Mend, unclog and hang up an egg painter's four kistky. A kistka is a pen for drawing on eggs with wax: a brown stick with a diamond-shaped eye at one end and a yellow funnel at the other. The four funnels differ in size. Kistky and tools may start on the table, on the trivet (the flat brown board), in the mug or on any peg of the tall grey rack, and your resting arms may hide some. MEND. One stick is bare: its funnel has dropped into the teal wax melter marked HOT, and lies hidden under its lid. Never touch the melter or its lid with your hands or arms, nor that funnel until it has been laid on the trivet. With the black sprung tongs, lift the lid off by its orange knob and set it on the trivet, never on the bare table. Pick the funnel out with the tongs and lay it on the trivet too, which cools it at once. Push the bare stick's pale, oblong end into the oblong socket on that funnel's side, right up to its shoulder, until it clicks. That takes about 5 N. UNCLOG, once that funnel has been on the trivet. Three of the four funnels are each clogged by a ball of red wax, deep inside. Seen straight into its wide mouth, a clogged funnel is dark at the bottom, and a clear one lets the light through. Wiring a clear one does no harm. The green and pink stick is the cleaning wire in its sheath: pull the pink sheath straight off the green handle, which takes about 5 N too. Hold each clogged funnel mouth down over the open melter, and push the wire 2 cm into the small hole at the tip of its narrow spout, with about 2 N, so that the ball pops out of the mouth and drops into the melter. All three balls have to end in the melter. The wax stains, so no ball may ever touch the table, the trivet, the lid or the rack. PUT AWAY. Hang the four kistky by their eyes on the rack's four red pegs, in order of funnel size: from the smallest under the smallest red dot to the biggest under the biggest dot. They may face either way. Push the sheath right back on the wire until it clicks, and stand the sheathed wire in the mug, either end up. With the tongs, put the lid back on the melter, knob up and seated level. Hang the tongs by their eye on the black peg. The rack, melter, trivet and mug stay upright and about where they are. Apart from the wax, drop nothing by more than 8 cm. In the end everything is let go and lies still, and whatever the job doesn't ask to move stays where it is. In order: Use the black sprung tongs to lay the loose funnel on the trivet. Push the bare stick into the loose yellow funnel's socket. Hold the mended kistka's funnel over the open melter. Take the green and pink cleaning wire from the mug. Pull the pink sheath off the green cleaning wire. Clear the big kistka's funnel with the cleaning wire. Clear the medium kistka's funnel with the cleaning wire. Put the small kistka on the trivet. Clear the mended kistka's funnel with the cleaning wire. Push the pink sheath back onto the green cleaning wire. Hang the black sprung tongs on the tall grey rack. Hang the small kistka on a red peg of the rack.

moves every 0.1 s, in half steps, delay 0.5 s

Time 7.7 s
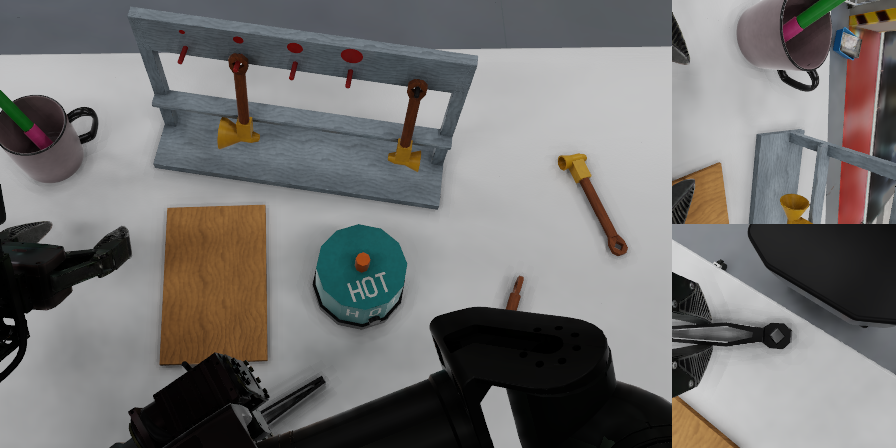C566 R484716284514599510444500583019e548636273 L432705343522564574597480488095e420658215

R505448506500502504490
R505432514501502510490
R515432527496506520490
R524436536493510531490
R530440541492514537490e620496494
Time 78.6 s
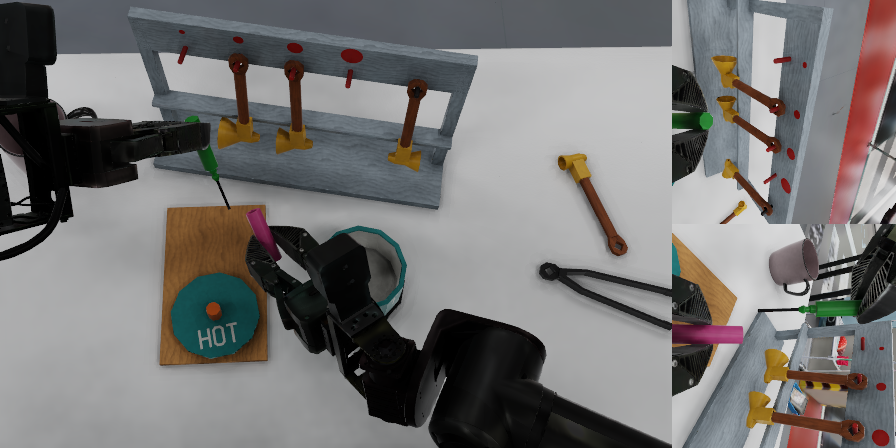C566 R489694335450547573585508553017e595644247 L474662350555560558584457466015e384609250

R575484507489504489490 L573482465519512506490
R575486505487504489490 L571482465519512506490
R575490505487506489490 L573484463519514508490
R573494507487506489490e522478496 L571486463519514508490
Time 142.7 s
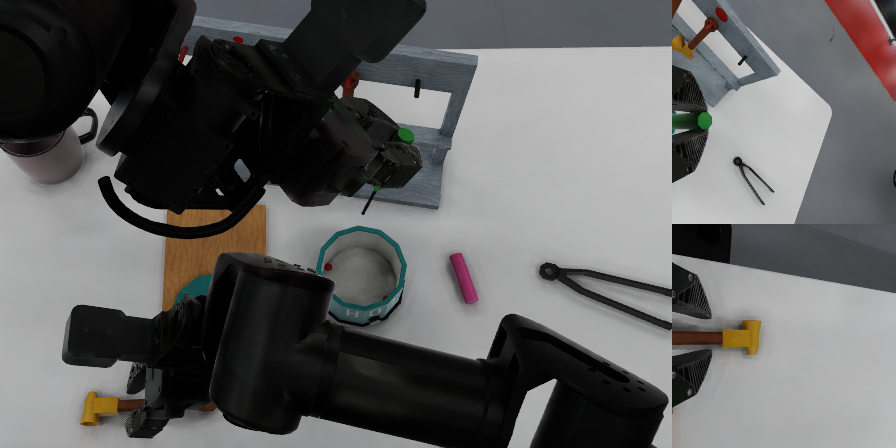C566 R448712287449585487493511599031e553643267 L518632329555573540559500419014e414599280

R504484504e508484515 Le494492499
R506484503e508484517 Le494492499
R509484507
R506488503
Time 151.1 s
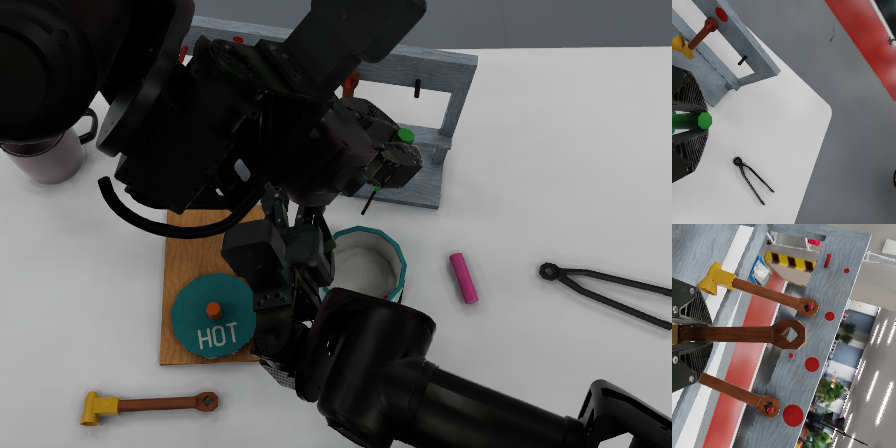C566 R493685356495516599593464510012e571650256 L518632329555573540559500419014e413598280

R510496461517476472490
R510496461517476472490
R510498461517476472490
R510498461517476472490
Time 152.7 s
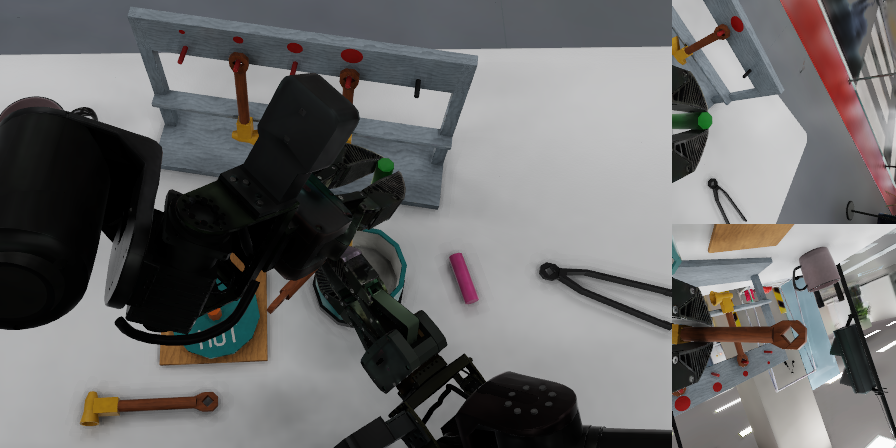C566 R501682327437494578528405515012e605630256 L516647328557557559571500430014e402619266

R514506481509488485490 L500502498
R511504485507490489490
R507502485507492491490
R507504487507492489490
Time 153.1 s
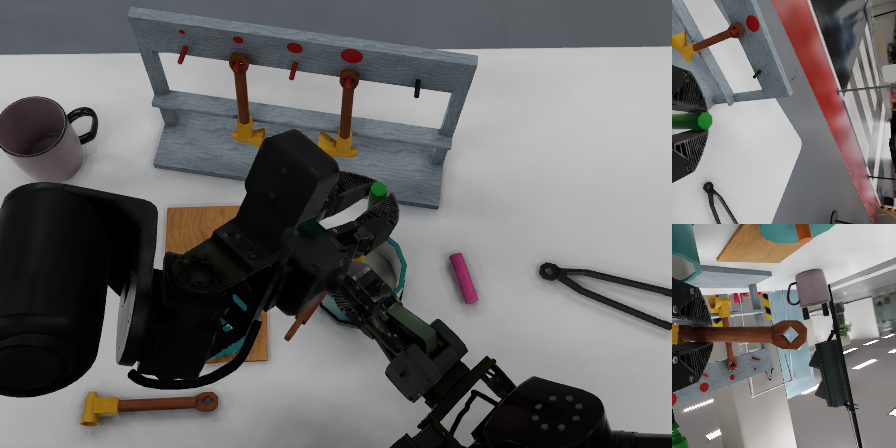C566 R503683321428496570514401508012e609627255 L516651327558551564575499433014e400624260

R509504487505492489490
R509502487505492491490
R505502489505494493490
R504502496
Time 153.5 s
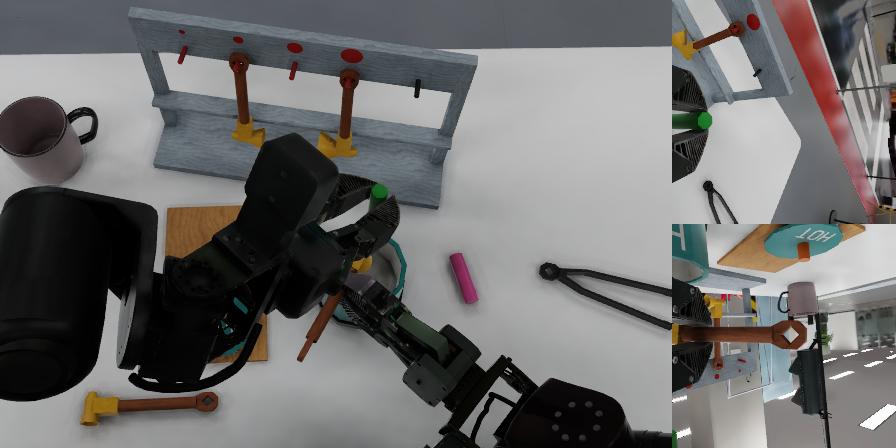C566 R505684319424497565507400504012e611624255 L516651327558551564575499433014e400625260

hold
hold
hold
hold
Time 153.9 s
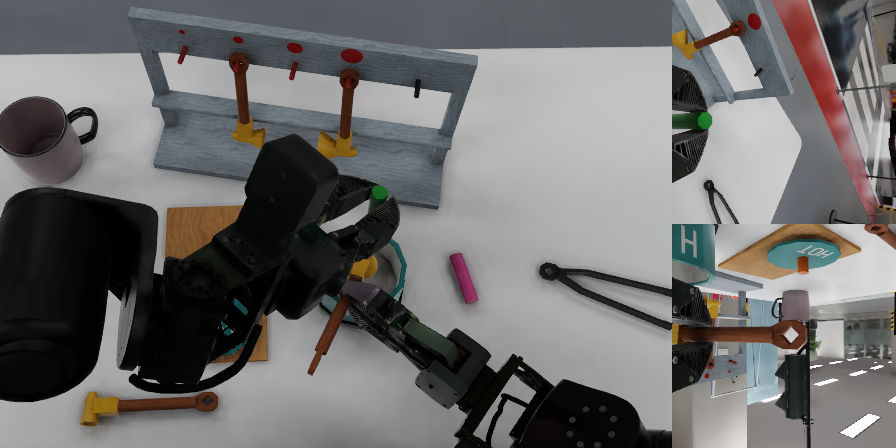C566 R506685316420500561500400500012e612622254 L516651327558551564575499433014e400625260

L500502502500500502490
L502504502498500504490
L506508499499500506490
L508510501501500506490
L508514499501502506490
L506514501501500508490
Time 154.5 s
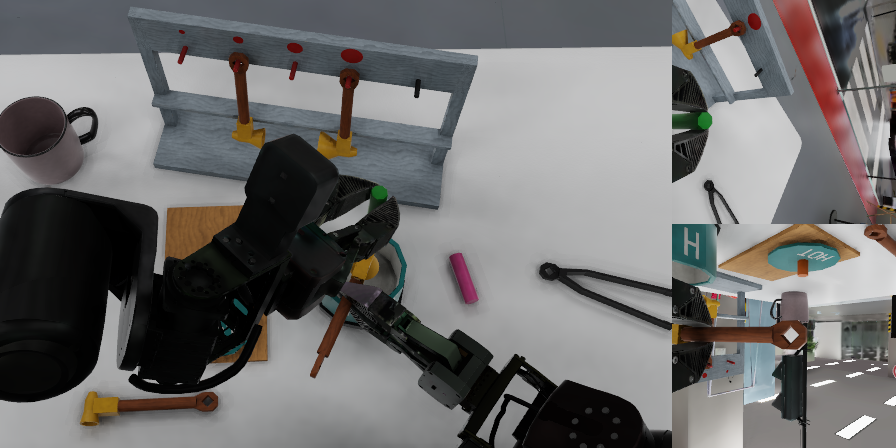C566 R507685316420500560500400500012e613622254 L515652327557551564575499434014e400625260

L504514502
L504514500
L500510500
L500512498
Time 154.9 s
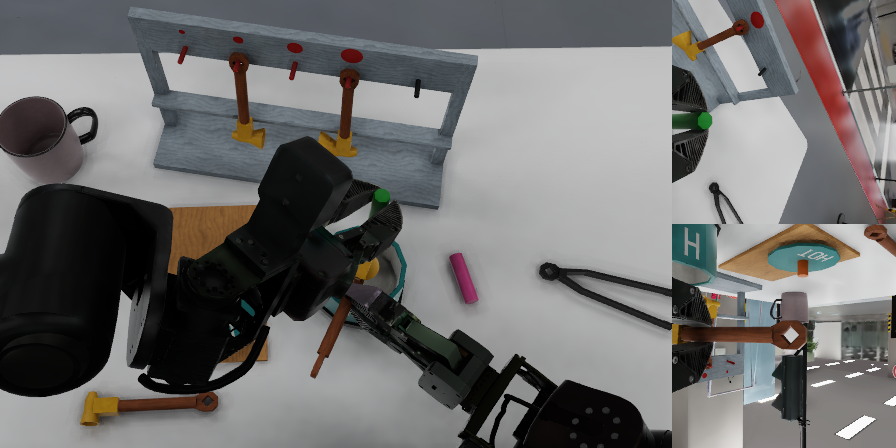C566 R507685316420500560500400500012e613622254 L516654327555554564575502433014e402625262

L500516500
L500514498
L498514498
L498516500
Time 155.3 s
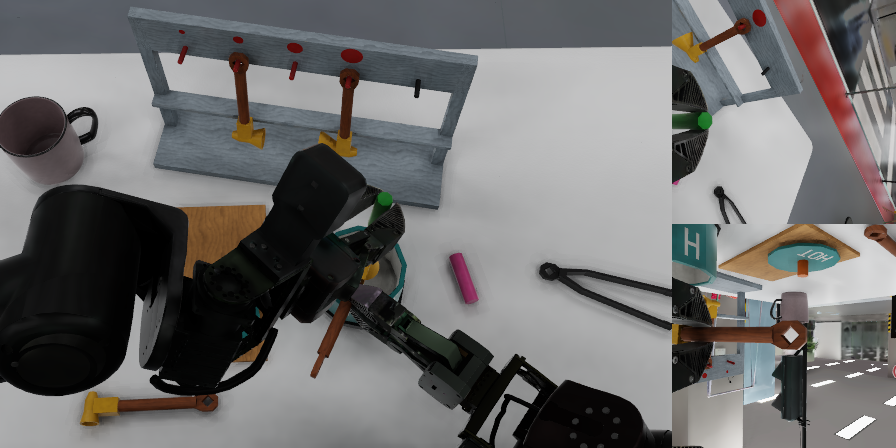C566 R507685316420500560500400500012e613622254 L517656327554555564575504434014e403626262

L498514498
L498514498
L498516500
L498516498
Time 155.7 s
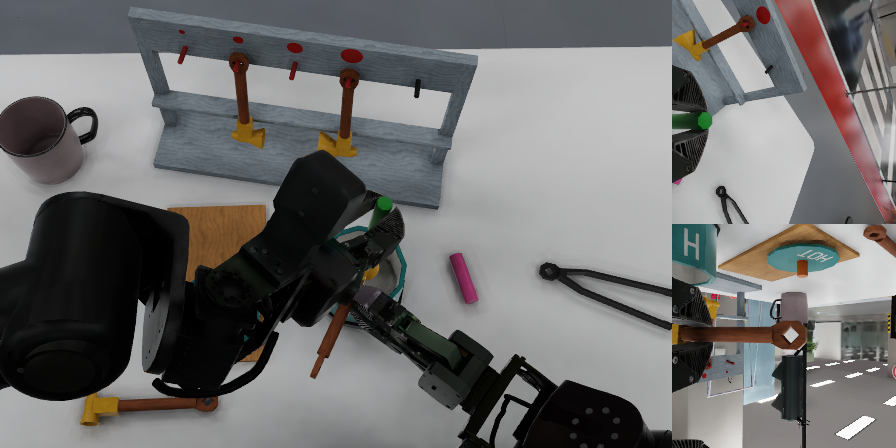C566 R507685316420500560500400500012e613622254 L517657327554554564575504434014e403626262

L498514498
L498514500
L498512500
L500508500
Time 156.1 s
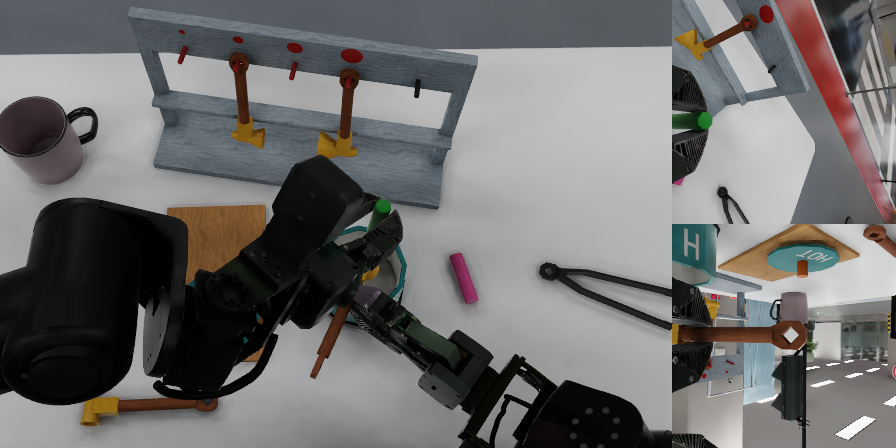C566 R507685316420500560500400500012e613622254 L517659327554554564575504434014e403627261

L500504500
hold
hold
hold
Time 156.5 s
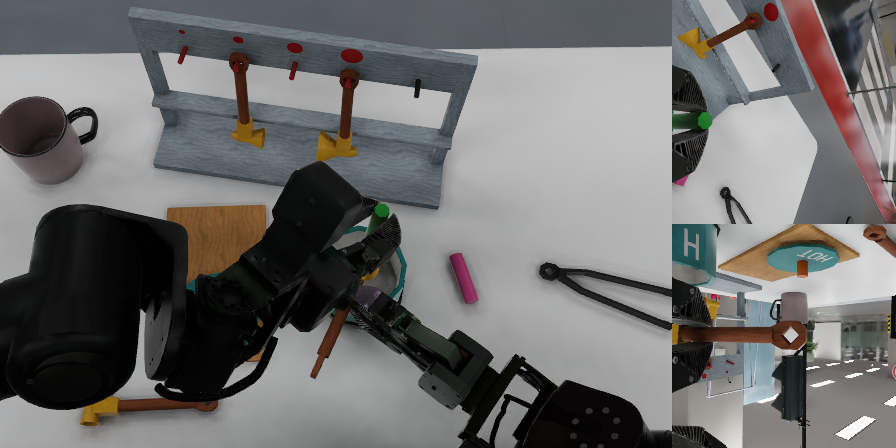C566 R507685316420500560500400500012e613622254 L517661327554555564575504434014e403628260

hold
hold
hold
L500494500
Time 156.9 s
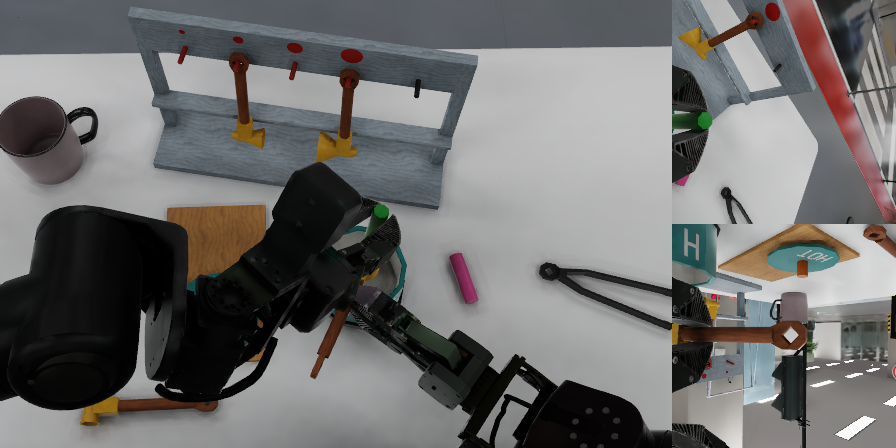C566 R507685316420500560500400500012e613622254 L517662327554555564575504434014e403627260

L500488500
L500476500
L502464502
L504456502
L504454504
L504458504
L504464504
R497498506494504505490 L504460502
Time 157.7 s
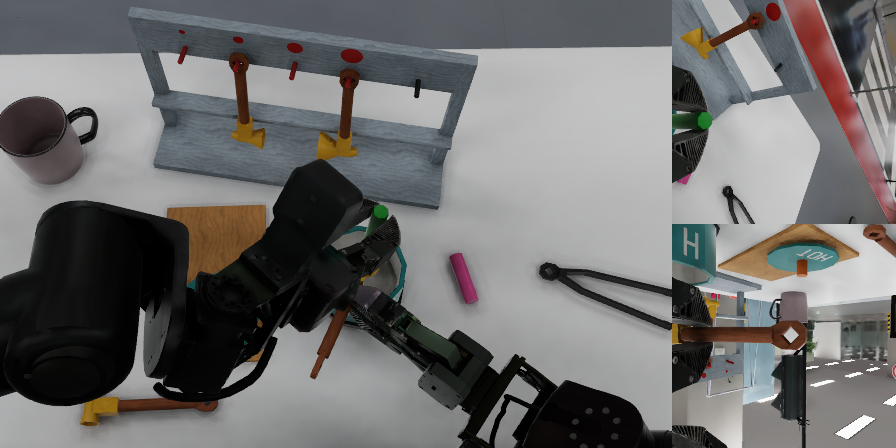C566 R507685316420500560500400500012e613622254 L516660326553556563575504434014e403627261

R495496513491508511490 L502454502
R488492517488510517490 L502434504
R484492522484512522490 L502420504
R488492519488512517490 L503424506
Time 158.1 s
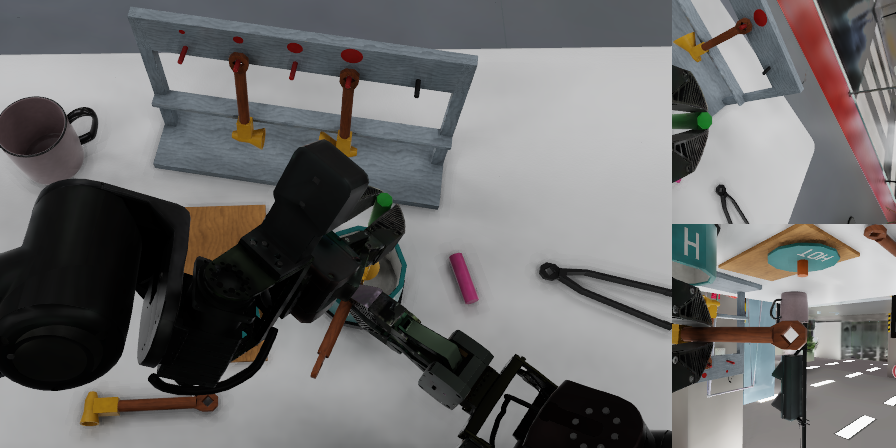C566 R507685317421500561500400500012e612622254 L517653327553556563575504434014e404624264

R486490521486514519490 L503430506e510480517
R485490528480516524490 L500430504e512480519
R481486530481516528490 L502448504
R483486532481518528490 L501474506
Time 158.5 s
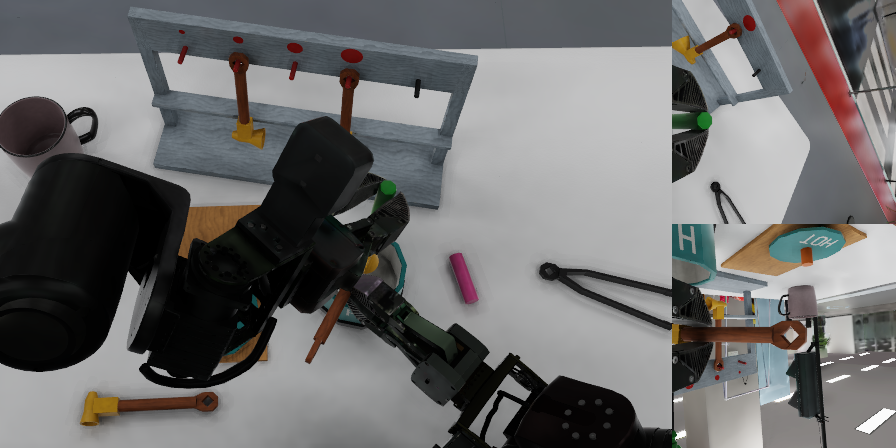C566 R506684321426497568512401509012e611624255 L517642326553556563575504434014e405620268

R483490532480518526490 L500494502
R483488532481518528490 L500494500
R483492532481518528490 L502494500
R483496532478518526490 L502494500
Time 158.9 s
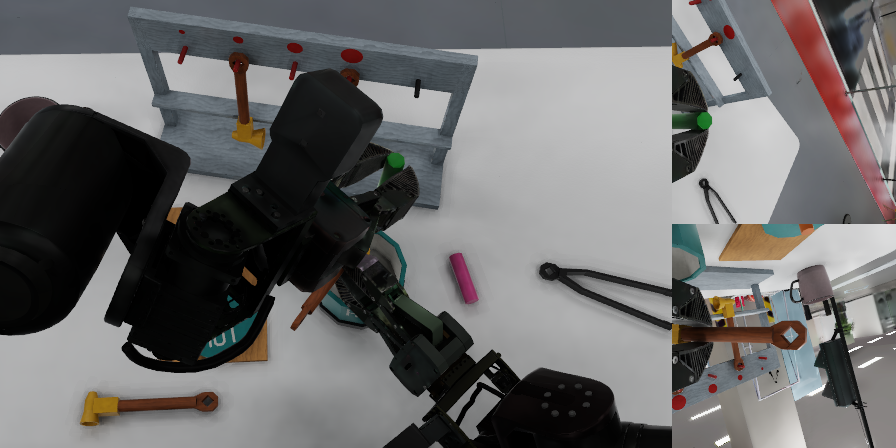C566 R504682328436495577529406519012e607628255 L517632327554555564575504434014e407617271

R483498532478518526490e473532491 L500494500
R485498532480518526490e471534491
R487502529478520526490
R485500532478520526490
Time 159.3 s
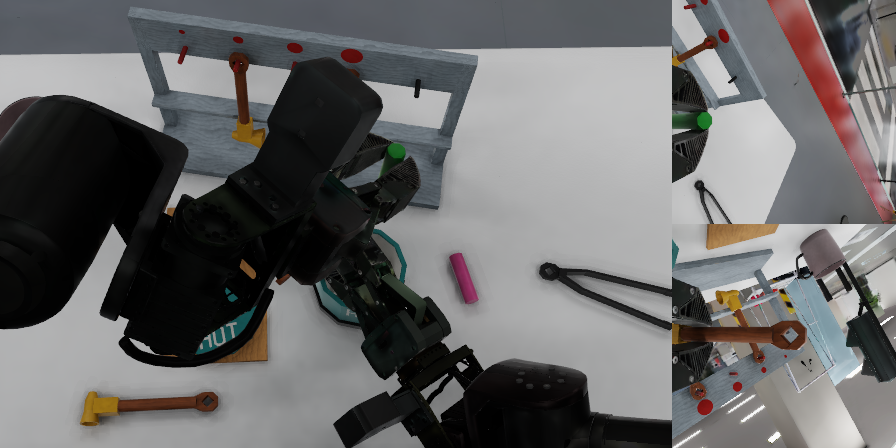C566 R502681334446496584547416526012e603632256 L517632327554555564575504434014e407616271

R483498532481518528490
R485500534480520526490
R487504533478520526490
R485502532478518526490
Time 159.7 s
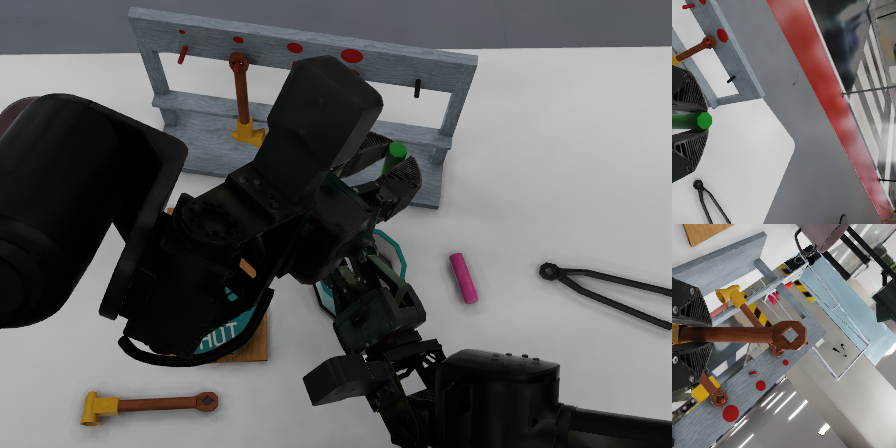C566 R500681341459501591565430530012e597638255 L517632327554555564575504434014e407616271

R487506531480520526490
R485508534480520526490
R485512532478520526490
R487512533478520526490
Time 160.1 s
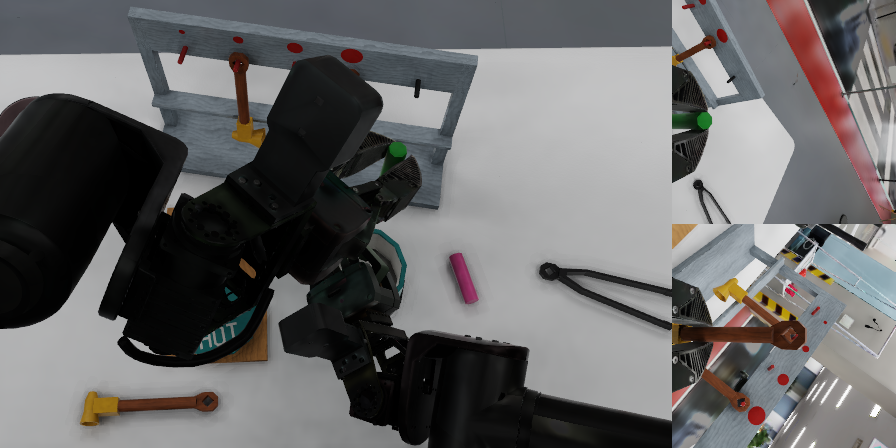C566 R497682348471509595580448530012e590642256 L517631327554555564575504434014e407616271

R485512534481520528490e449522493
R487512531480518526490e451520493
R492510517488512517490
R494506517489510513490
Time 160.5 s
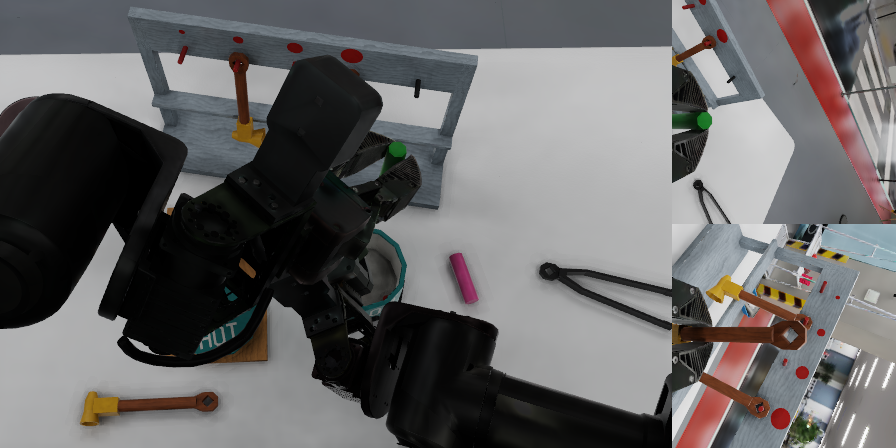C566 R495684354482520596591467524012e582646256 L517631327554555564575504434014e407616271

R493512515487510513490
R492506517489510513490
R493504515493508511490
R495504513493508511490
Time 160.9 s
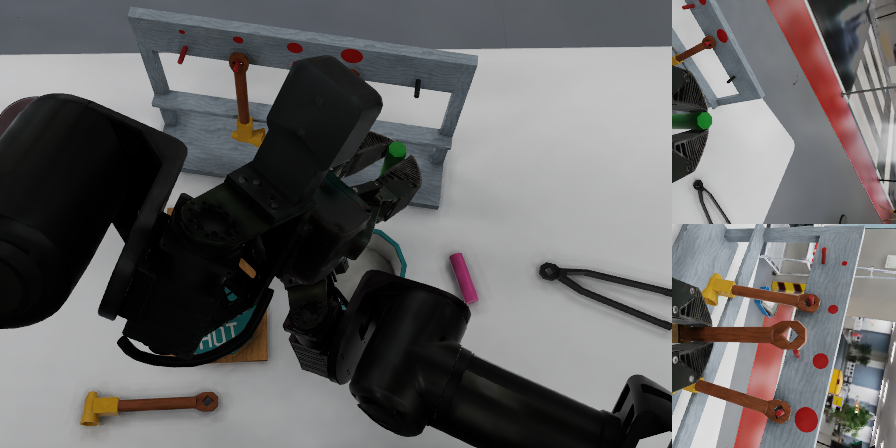C566 R493686360489529595598485516012e573649256 L517631327554555564575504434014e407616271

R495504513493508511490
R493504513491508511490
R493506511491508511490e485492513
R497500506497504506490e495492513
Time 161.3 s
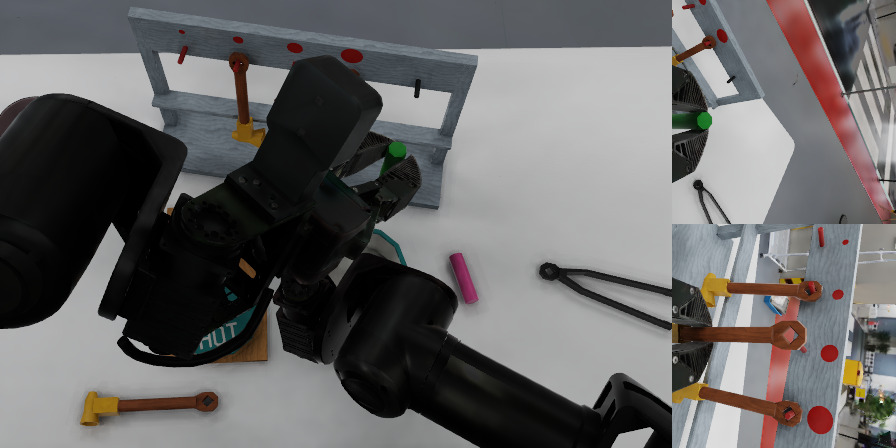C566 R492689364492536593599495510012e568650257 L517631327554555564575504434014e407616271

R496496502
hold
hold
hold
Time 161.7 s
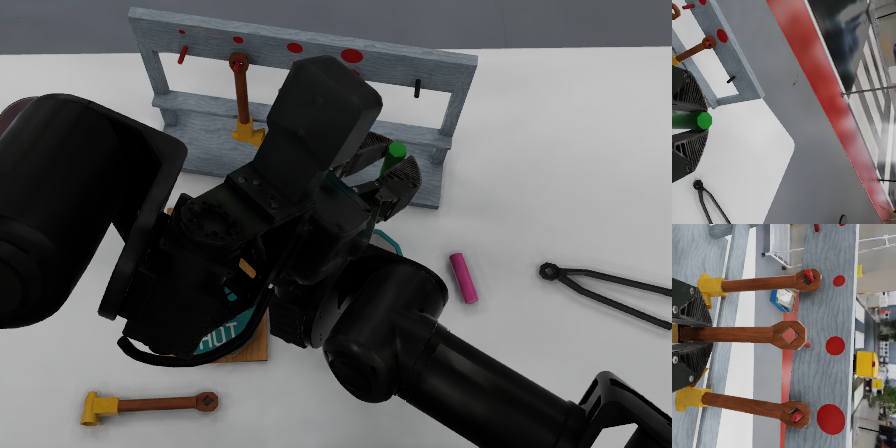C566 R491690366494541591600503505012e566650258 L517631327554555564575504434014e407616271

R500498504500502498490 L500496500
R501496508498506498490 L500492500
R501496512 L500488502
R499496514498504500490 L502486502
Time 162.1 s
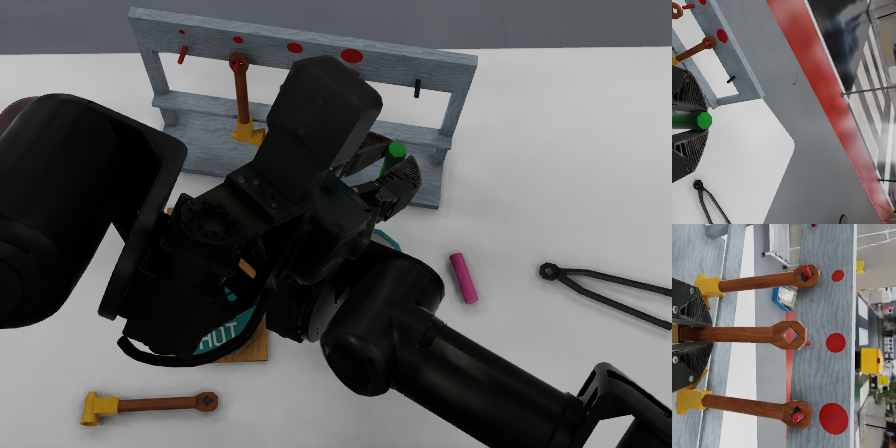C566 R491690366495541591600503505012e565649259 L517631327554555564575504434014e407616271

R503500514 L502486502
R499500512e498488518 L502486500
R501502514e500486518 L500486500
R503500514 L500486502
R503502514 L500486502
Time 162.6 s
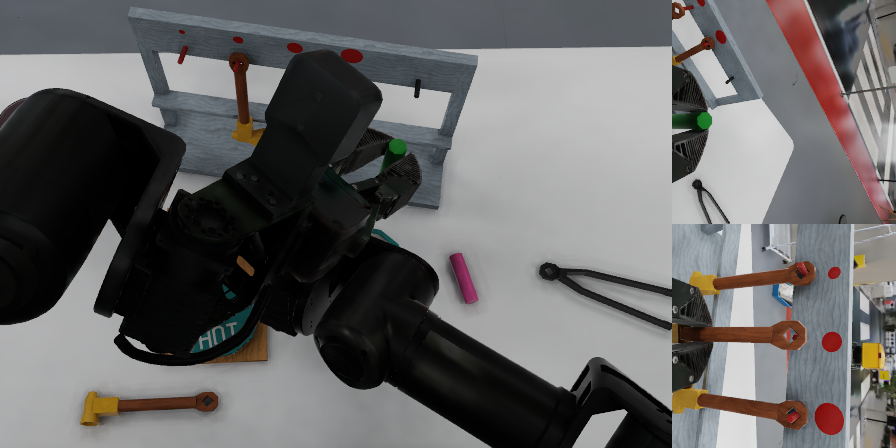C566 R492690368498542591600502502012e563648260 L517629327554555564575504434014e407615272

R501502514 L502486502
R499500514 L502486500
R499500514 L500486500
R499500514 L500486502
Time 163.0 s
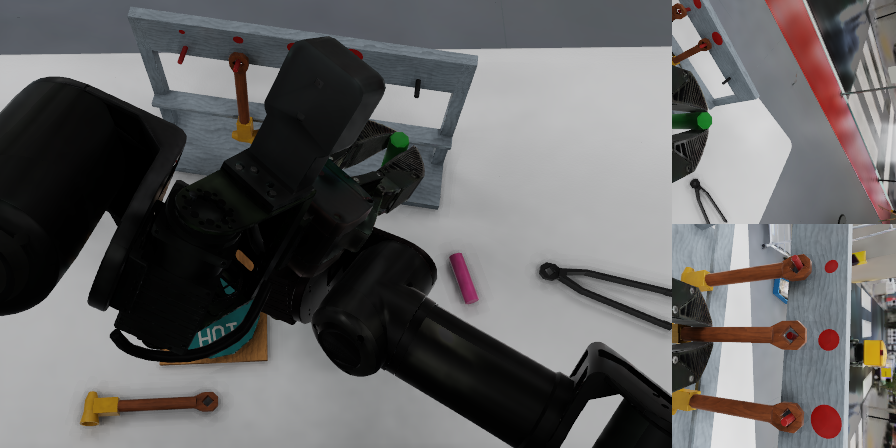C566 R492690371498542591600502501012e562646263 L517626327554555564575504434014e407613273

R499500508e499488514 L502490502
R498498502e503488514 L502496502
hold
hold
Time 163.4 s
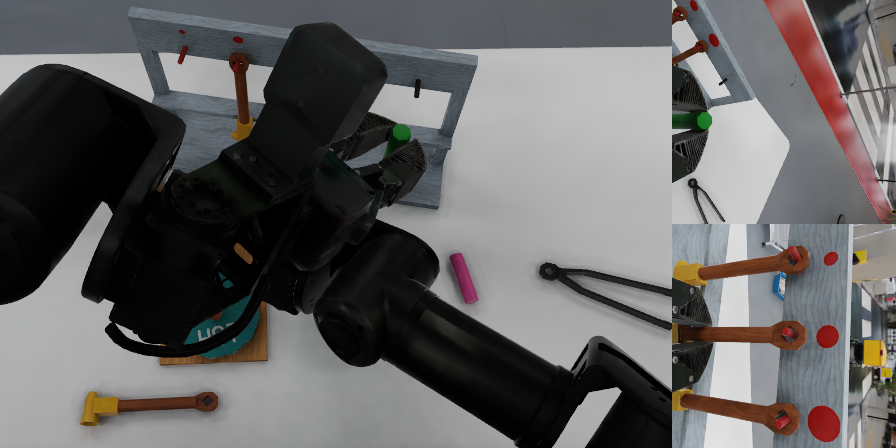C566 R492690373498542591600502501012e562645264 L517624327554555564575504434014e408611274

hold
hold
R500500500500500500520
R500500500500500500520
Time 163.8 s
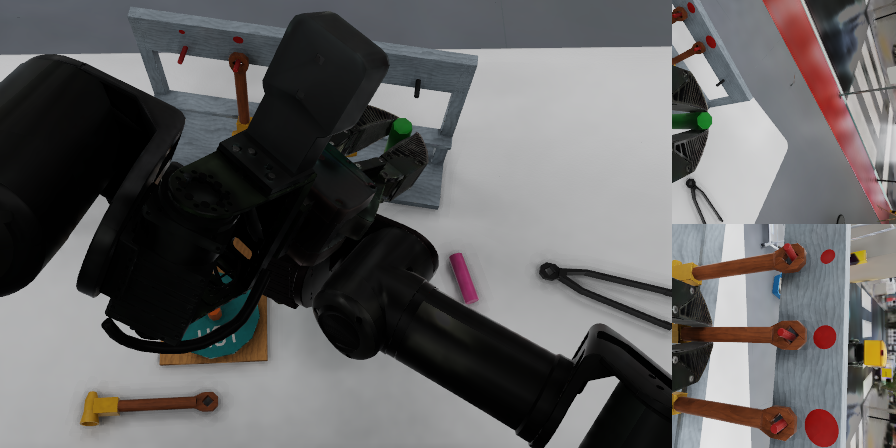C566 R492690374498542591600502501012e562644265 L517623327554555564575504434014e408610274

R500500500500500500517
R500502500500500500508
hold
hold
hold
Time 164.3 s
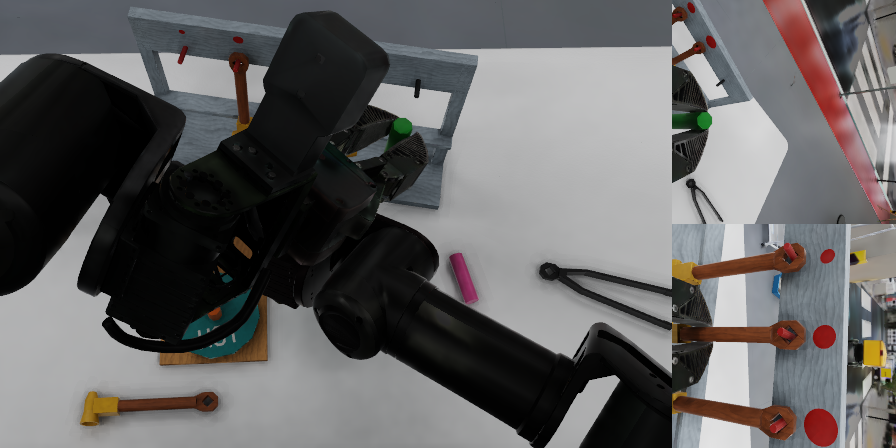C566 R492690374498542591600502501027e562644265 L517623327554555564575504434014e408611274

hold
R499494486
R499486472
R505484447498500498500
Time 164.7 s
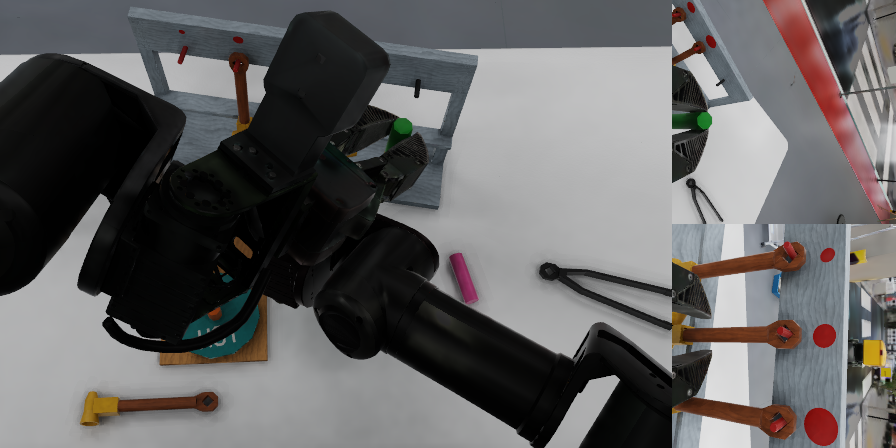C566 R492690374498542591600502501031e563644265 L517623327554555564575504434014e408611274

R512484433
R507490449
R517502452496496496507
R531508443493496493507
R538510434493496491506
R538510436491496491508
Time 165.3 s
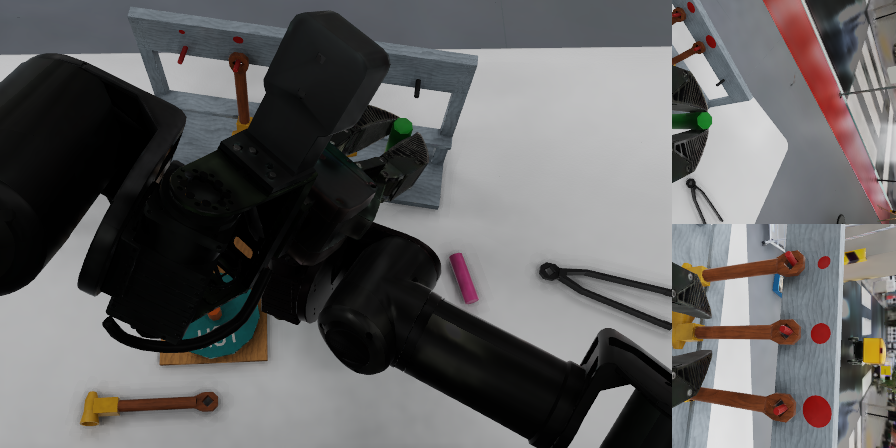C566 R494686366499543591600501501031e567645263 L517623327554555564575504434014e408611274

R542510438489494493506
R545508441489494493505
R530506461493496495500
R533502465490494499500e540496474
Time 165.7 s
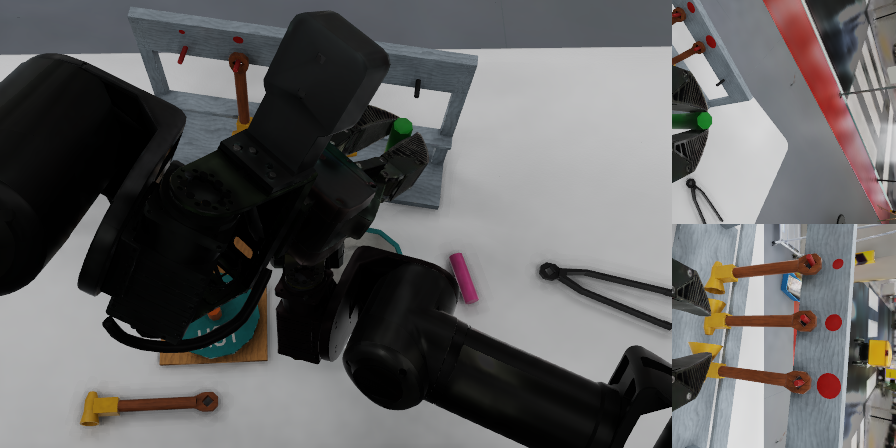C566 R500687353499547588600496503038e578645259 L517623327554555564575504434014e408611274

R548502457484492500500e557488470
R562500456482492500500
R538498474490494499500
R540496476488492501500
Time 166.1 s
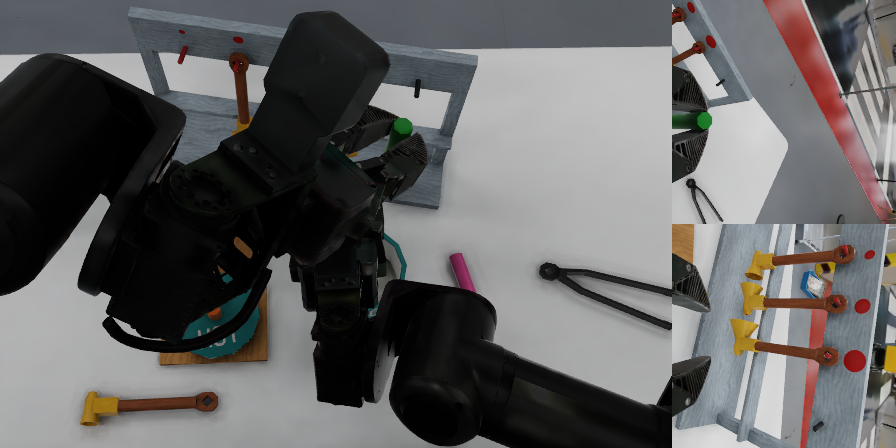C566 R507689343498553585599492508043e589644255 L517623327554555564575504434014e408611274

R549498465480488502500
R569492465480488500500
R542490482490494501500
R545502486488496499500
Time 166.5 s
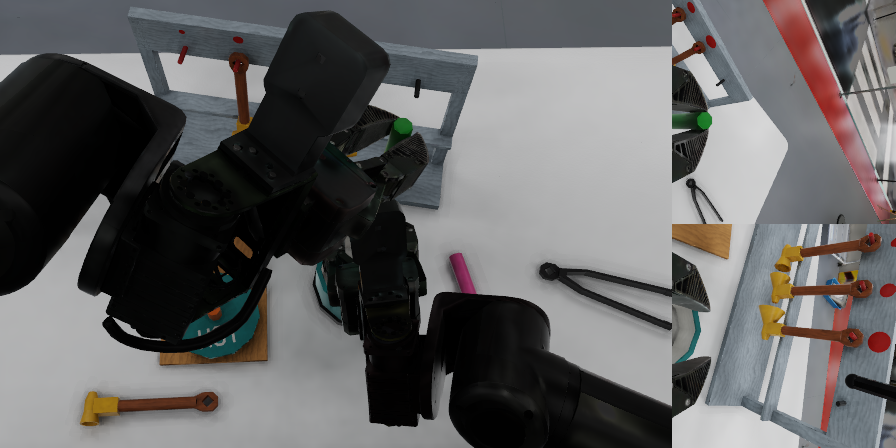C566 R516689337494560580599492513044e598640251 L517623327554555564575504434014e408611274

R552516475480492500500
R567514481482494498500
R561522490484496498500e529472483
R556534493482498498500
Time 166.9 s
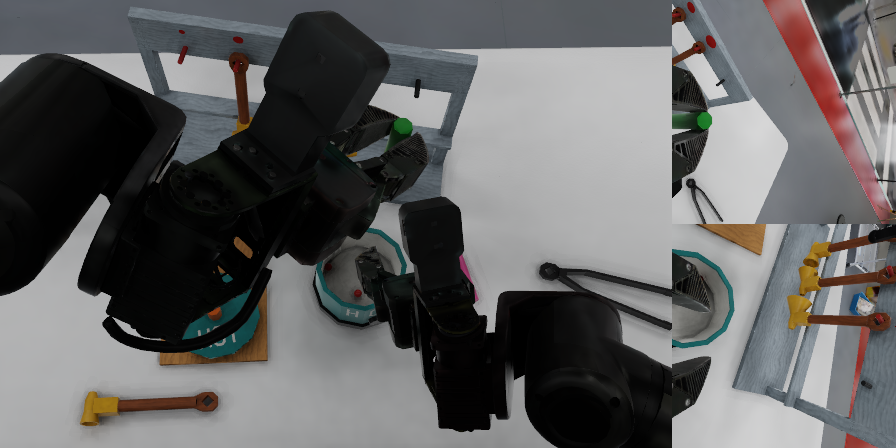C566 R525690329487571569598497521044e609631248 L517623327554555564575504434014e408611274

R554540495483500496500
R540530498488500497500
R530524501492500499500
R526520501492500497500
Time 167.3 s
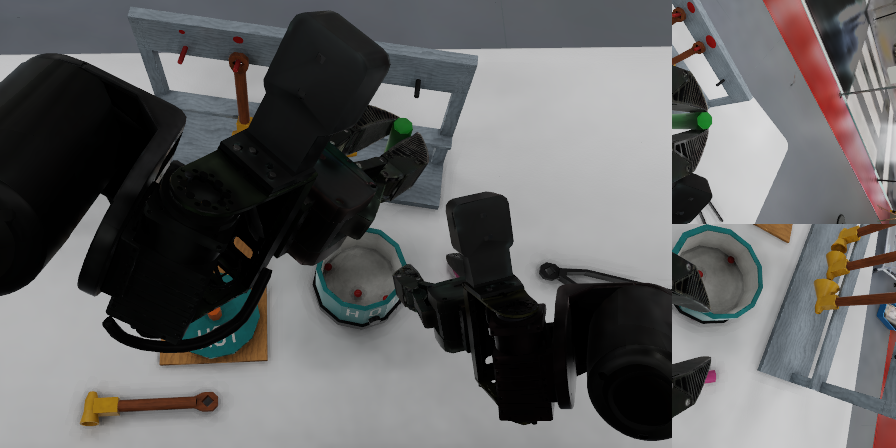C566 R536695325485580558596499526044e615625246 L517623327554555564575504434014e408611274

R522518500494500497500
R514514503496500498500
R512514499496500498500
R512512501496500498500
